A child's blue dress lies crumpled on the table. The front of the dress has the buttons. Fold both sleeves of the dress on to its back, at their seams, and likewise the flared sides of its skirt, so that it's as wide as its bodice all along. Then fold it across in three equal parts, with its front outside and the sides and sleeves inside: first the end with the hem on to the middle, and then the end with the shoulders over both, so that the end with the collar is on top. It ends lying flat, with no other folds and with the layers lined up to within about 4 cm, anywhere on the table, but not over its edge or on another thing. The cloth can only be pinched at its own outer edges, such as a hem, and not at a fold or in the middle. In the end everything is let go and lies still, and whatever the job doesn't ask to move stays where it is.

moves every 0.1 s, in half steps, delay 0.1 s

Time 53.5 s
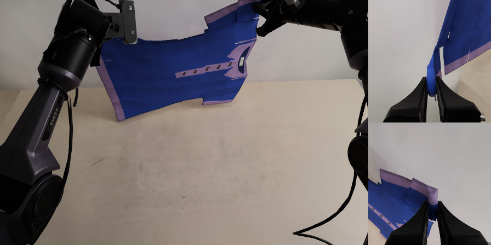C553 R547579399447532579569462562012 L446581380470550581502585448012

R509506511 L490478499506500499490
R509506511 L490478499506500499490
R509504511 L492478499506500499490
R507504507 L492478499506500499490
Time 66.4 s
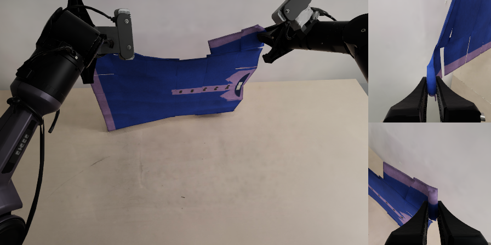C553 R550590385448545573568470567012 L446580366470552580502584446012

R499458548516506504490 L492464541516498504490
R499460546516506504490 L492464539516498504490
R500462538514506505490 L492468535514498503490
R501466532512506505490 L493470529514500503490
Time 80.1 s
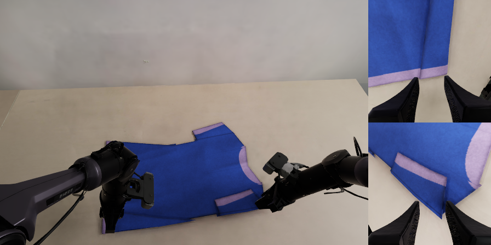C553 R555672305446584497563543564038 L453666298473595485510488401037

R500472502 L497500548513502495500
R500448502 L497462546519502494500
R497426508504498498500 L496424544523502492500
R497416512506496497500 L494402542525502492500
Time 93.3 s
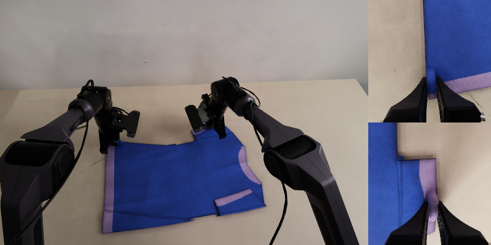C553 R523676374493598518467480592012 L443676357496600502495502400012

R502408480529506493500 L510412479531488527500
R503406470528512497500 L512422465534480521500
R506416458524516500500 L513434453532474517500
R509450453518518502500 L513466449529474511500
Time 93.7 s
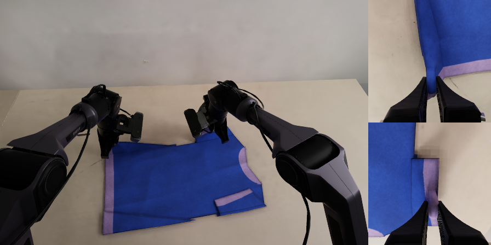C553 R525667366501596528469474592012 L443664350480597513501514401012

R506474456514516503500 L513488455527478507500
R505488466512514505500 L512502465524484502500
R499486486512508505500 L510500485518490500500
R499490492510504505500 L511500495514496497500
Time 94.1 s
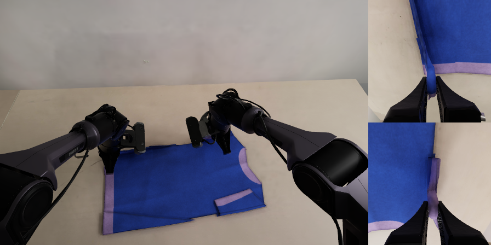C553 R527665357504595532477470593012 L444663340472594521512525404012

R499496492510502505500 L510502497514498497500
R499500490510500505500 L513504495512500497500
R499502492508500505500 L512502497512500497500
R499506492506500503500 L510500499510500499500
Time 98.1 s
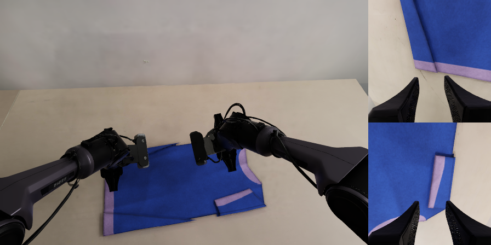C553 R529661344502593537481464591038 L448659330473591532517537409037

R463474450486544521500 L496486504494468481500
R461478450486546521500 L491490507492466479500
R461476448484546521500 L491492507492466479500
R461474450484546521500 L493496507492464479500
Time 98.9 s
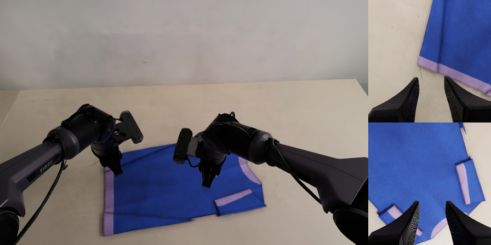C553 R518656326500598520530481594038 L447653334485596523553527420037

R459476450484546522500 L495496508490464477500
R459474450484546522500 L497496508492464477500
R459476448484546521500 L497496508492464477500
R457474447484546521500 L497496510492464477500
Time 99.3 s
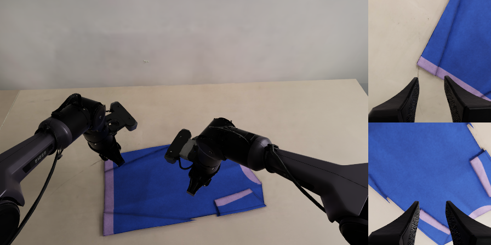C553 R512654317494599513553492584038 L447652336493598519570519431037

R442480452486544521500 L496502504492462479500
R428486455488542521500 L494508497492462483500
R441488470492530515500 L495510493493470487500
R434496477495526514500 L495512489493472491500
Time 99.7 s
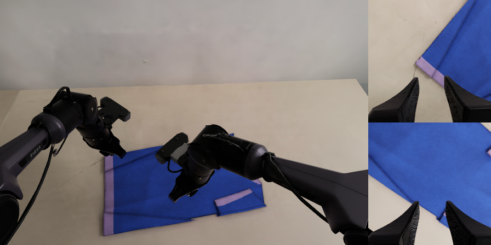C553 R504652309488599509571502571038 L446651337499598517583511445037

R423504482495526512500 L493516485493470493500
R411508483495530514500 L492520481491466493500
R405508481497530514500 L488524477491466493500
R405508481496530516500 L488522479492464495500
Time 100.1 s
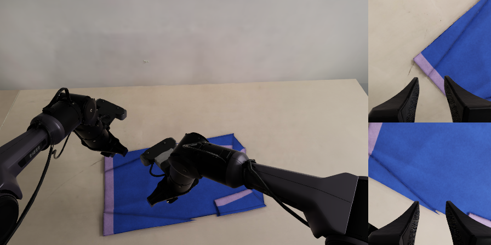C553 R493653305484598508580508560038 L445653336499599515591507459037

R407508481496530516500 L490522481492464495500
R407506483499528514500 L489518485495464493500
R407506485499528514500 L489518487497466494500
R409506485499528514500 L487518487496466496500
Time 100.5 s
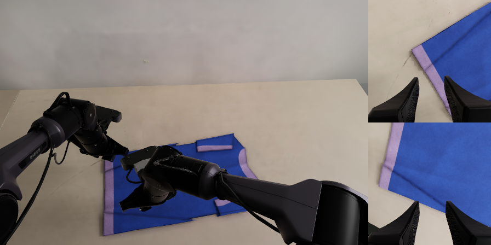C553 R478655300479597509587514547038 L444655332498599512597505476037

R411508483499530514500 L489516485496466496500
R411508483497530512500 L489516485497466494500
R417508482497526512500 L489514487498468496500
R443504488497520508500 L491510491498476496500
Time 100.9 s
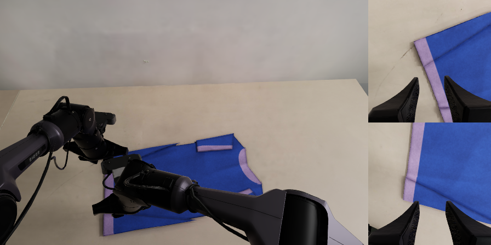C553 R463657297474596513592521533038 L443658330498600510600503493037

R457504492497518506500 L493510493498478496500
R460504494500516504500 L491510493498482496500
R462502494500514504500 L493510493498482496500
R468502497500512504500 L495508493498484498500
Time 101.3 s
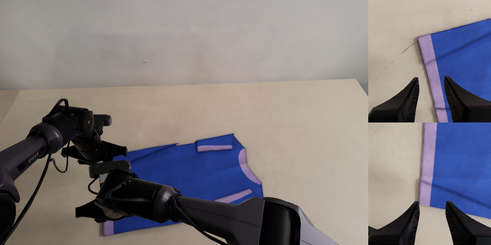C553 R455659295472595514594524524038 L442659329498600509600502504037

R472502495500510504500 L495506493498486498500
R476502496500508502500 L495506493498488498500
R480502498500508502500 L497506494498490498500
R482500498498508502500 L494506495498490498500
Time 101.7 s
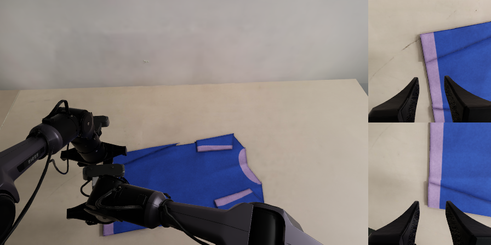C553 R451659293471594515594526520038 L442660328498600508599502510037

R482500498498508502500 L494506495498490498500
R484500498500508502500 L494506495498492498500
R490500499 L496504496498494498500
R494500501 L496504498
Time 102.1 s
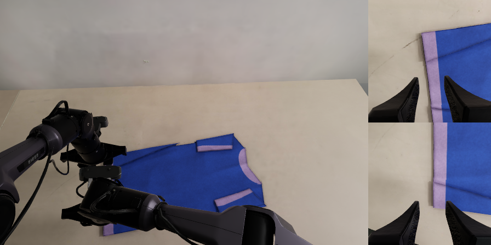C553 R448660293470594516595527517038 L442660328497600508599501513037

R498498504 L496504498
R498498504 L496504498
R498498504 L496504498
R498498504 L496504498
R500498504 L496504498
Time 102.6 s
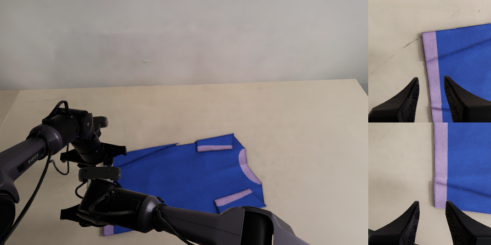C553 R448660293470594516595527516038 L442660328497600508599501514037

R500498504 L498504498
R500498504
hold
R500498504
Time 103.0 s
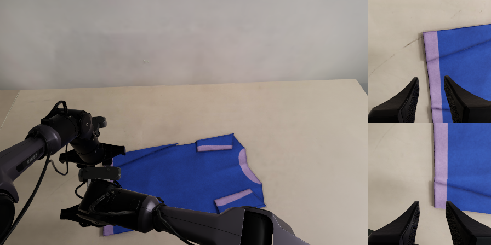C553 R448660293470594516595527516038 L441660328498600508599501515037

R500498504
hold
hold
hold
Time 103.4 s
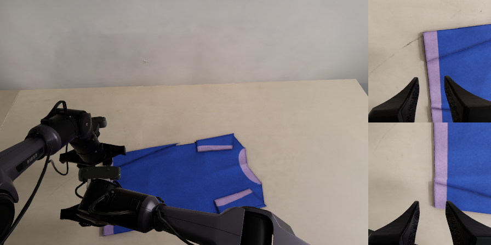C553 R448660293470594516595527516038 L441660328498600508599501515037

R494526499498498496500 L498526498500496500500
R492546497499494494500 L496548496500492500500
R492558495499494492500 L496556496500492500500
R497542494499494494500 L498538498
R495532493 L498530502
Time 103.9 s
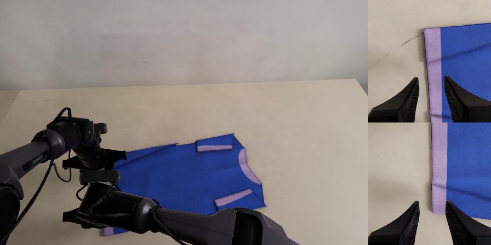C553 R447667293474595516596524516038 L441667327498600507598501518037

R494524495500496500500 L498528502
R492526497500496500500 L498530502
R494524497 L498522500
R496522498500496498500 L498518502
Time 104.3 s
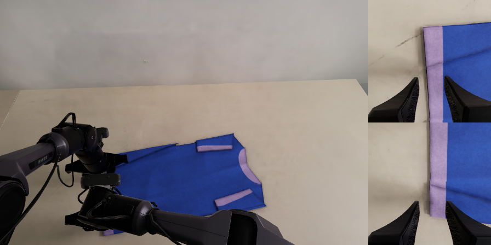C553 R447671292475596515596522517038 L441672327498600507598500519037

R494518497 L498516502
R492516497 L498518500
R492516499500498500500 L498518500
R494518499 L498518500
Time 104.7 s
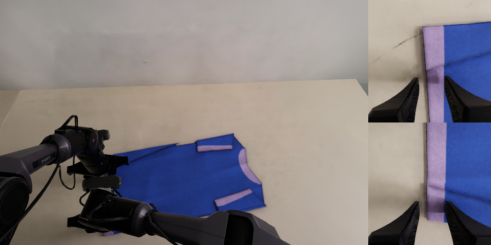C553 R447674292476596515596521517038 L441675327498600507598500519037

R496514500 L498514500
R498510498 L498508500
R498510498
R498510498
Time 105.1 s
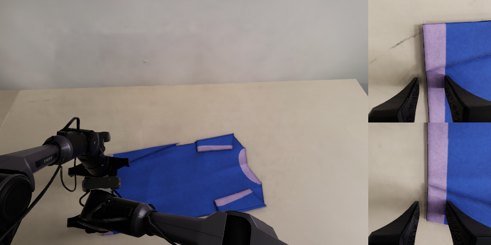C553 R447674292476596515596521517038 L441677327498600508598500519037

R498510498
R498510498
R498510498
R498510498
R498510498
R498508498
R498508498
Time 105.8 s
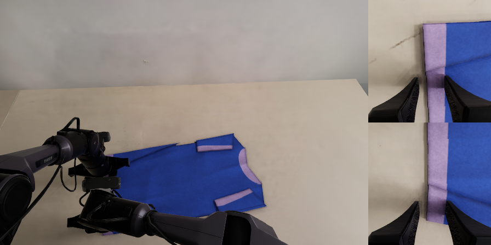C553 R447675292476596515596521517038 L441677327498600508598500519037

R498508498
R498508498
R498508498
R498508498
R498508498
R498508498
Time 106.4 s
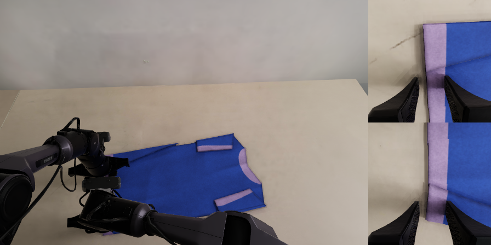C553 R447675292476596515596521517038 L441677327498600508598500519037

R498508498
R500506498
R500506498
R500508498498498500463 L502500500500498500463
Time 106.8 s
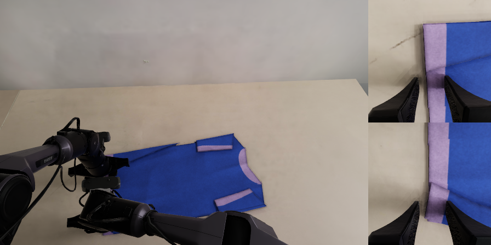C553 R447675292476596515596521518038 L441677327498600508598500519037

R500506498498498500463 L502500500500498500463
R502508498498500498478 L502500498500500500478
R506504499498502496488 L502500498500500500489
R506502499498502498488 L502500500500500500489
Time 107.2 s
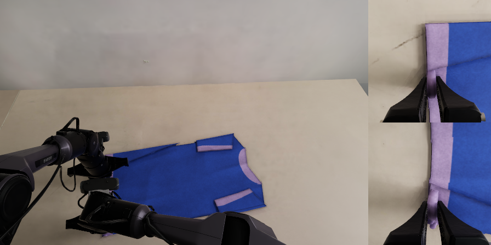C553 R446675292475596515596522519013 L440677327498600508598501520012

R508502501498502498488 L504500500500500498489
R510504501
R510504501
R508502501 L504500498
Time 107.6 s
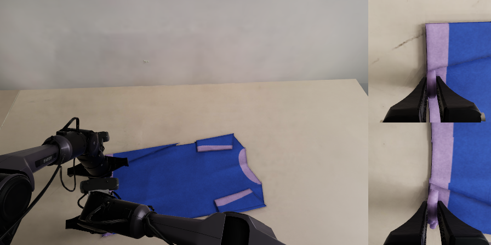C553 R445675292475596515596522519013 L440677327498600508598501520012

R508502501 L504500498
R508502501 L504500498
R510502501 L504500500
R510502501 L504500500
R508504501
R508502501
R508502501
R508502501
R512474501496502504508 L508468501504500498508
R514446501493502511500 L512434501508500497500
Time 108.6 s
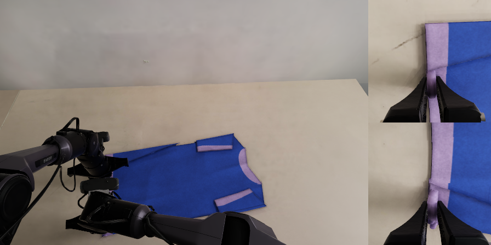C553 R446675292474596515595523519013 L440677327498600508598501520012

R518420502490502519500 L514408501511502495500
R513396507491502525500 L516396502511502495500
R511376513493500533500 L522394504509502495500
R513368513494498538500 L527392507505502492500
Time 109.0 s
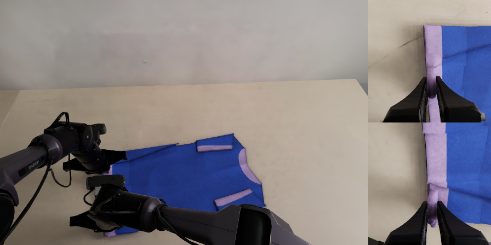C553 R449668291469594510594529518013 L442664327500599514598497520012

R519370512492496539500 L532394505503500492500
R521372510494496540500 L532394503501500492500
R537384514496498536500 L548404507503500488500
R553394515499498532500 L561412508506498484500
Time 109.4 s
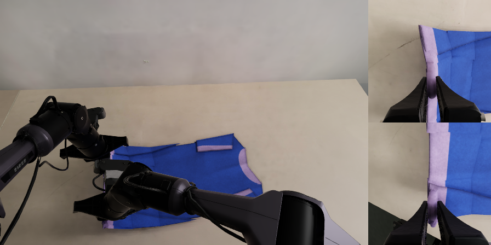C553 R453653292452588504587546518013 L447649329505599515598493519012

R564404518501500528500 L573422509508496483500
R568408519501500526500 L579426512510494481500
R574428519502502522500 L583444512508494485500
R579444518504502519500 L587458513503496486500
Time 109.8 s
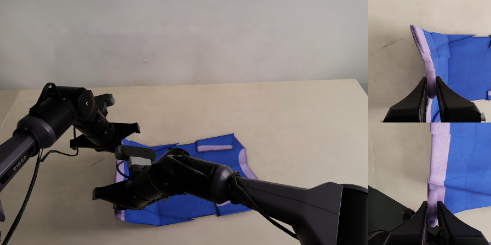C553 R464642294442582503581557517013 L458639331513597518597483520012

R557458516505502515500 L563474508501496490500
R559466516503504512500 L563484508501496494500
R567468517503504512500 L571488511500498496500
R555470514503504510500 L559488510
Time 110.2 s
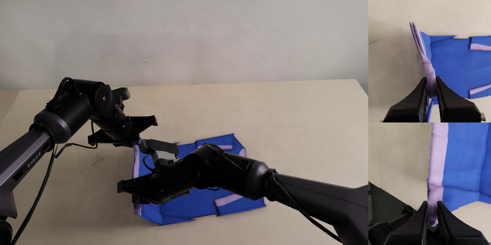C553 R475640296439579503578560516013 L471636333518596520595478521012

R559476516505504511500 L559494512
R567484517503506510500 L565498513504500504500
R557484514503504510500 L553498511503500506500
R559492514503506508500 L555506512503500508500
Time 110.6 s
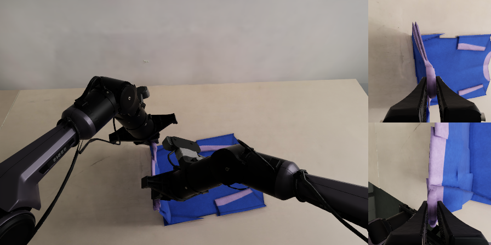C553 R486640299437577505577562514013 L482638334519596519595477520012

R565498515503506506500 L561510514505500509500
R551492513503506506500 L547506513503500508500
R549500515503506506500 L549514511505500509500
R555510516504506504500 L553522515505500511500
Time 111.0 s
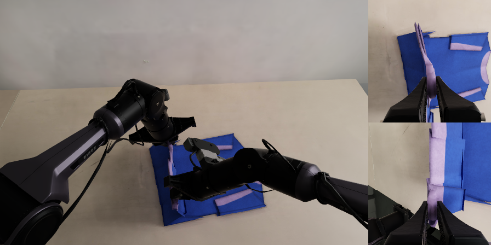C553 R496643300437577506577562512013 L492641336515597520596481519012

R545506513504506504500 L541518512505500511500
R541512512502508504500 L541524512505498511500
R535514512497508506500 L535524514503496510500
R535516512495510506500 L535524514503496508500
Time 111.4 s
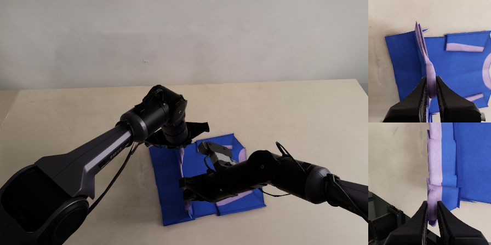C553 R504649301438578507578562509013 L499648337510597520597486519012

R521504510497506506500 L521512508503498506500
R517504508498508504500 L515508508505498507500
R515506508496508504500 L515504510505500507500
R517510508494510503500 L517504510505500507500
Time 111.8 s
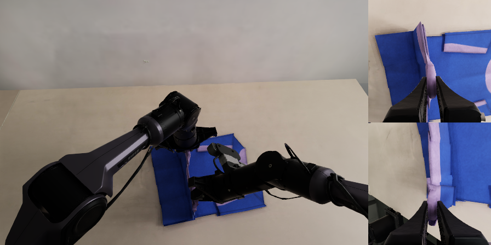C553 R508652302437578507578563504013 L503653338506598520598490519012

R513508507494508503500 L515502508505500507500
R511506507496508504500 L511500507506500505500
R510504505496506504500 L509498507506500505500
R510504505498506504500 L509498509504500504500
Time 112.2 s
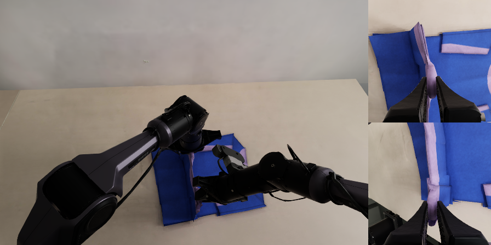C553 R510656303438578507578563498013 L506656338504598521598492518012

R510504505496506504500 L511498509506500505500
R510502505498506504500 L507498507
R508500503 L502496502
R504496500 L500496502
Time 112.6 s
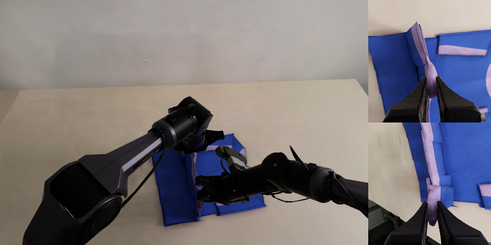C553 R512657303437577507577563495012 L508657339503597522598493517012

R502496500 L498496502
R502494500 L498496502
R502494500 L498496502
R502494500 L498496502
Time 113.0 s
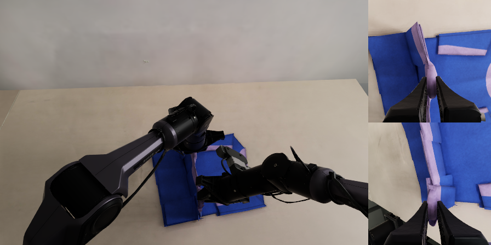C553 R512657303437577508577563495012 L508657339503597522598493518012

R502494500 L498496502
R502494500 L498496502
R502494500 L498496502
R502494500
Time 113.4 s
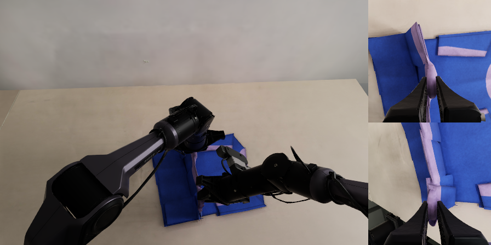C553 R512657303437577508577563494012 L508657339502597523598493518012

R500496500
R500494500
R500494500
R500494500
R500494500
R500494500
R500496500
R500496500
R500496500
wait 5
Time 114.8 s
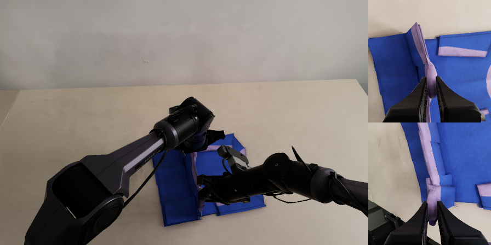C553 R512657304437577508577564494012 L508657339502597523598494518012

hold
hold
hold
hold
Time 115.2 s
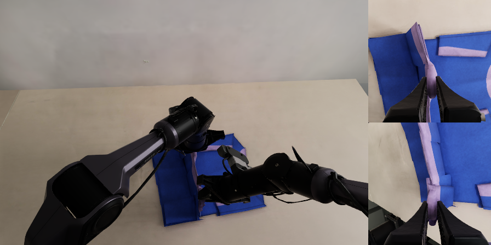C553 R512657304437577508577564494012 L508657339502597523598494518012

hold
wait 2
R506506503500500500518 L508506501500500500518
R514512503500500500518 L514512501500500500518
R520518504500500500510 L522520502500500500509
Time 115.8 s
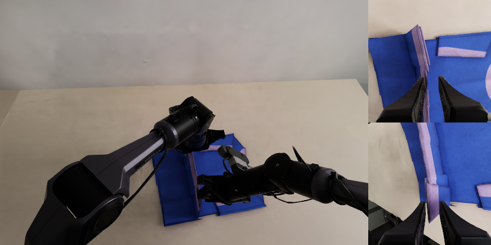C553 R513657304437577509577564494024 L508657340502597524598493518025

R524522504 L526528501
R530530503 L532534503
R536540504 L538538504
R532492501 L538488504505500494500
